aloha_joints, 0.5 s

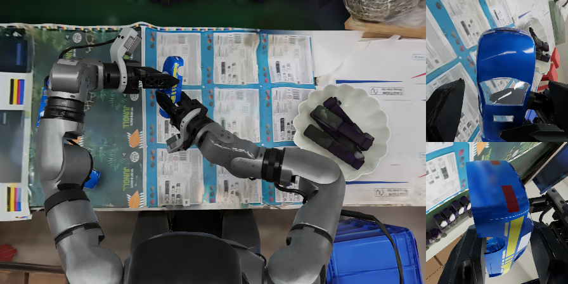R joints -62 -33 79 -9 -71 21 30, 332 60 130, 68 59 -43, -24 73 64, 35. L joints -76 39 -42 55 -55 65 -60, 362 62 147, 13 -87 -48, -41 -49 77, 73. Camera 143 3 872, 12 -5 -99, 0 -100 5
[-1.331, 0.685, -0.727, 0.962, -0.967, 1.139, -1.041, 0.91, -1.082, -0.583, 1.375, -0.151, -1.231, 0.361, 0.531, 0.44]

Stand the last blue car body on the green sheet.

[-1.324, 0.656, -0.724, 0.984, -0.967, 1.116, -1.024, 0.40, -1.082, -0.584, 1.375, -0.151, -1.231, 0.361, 0.530, 0.00]
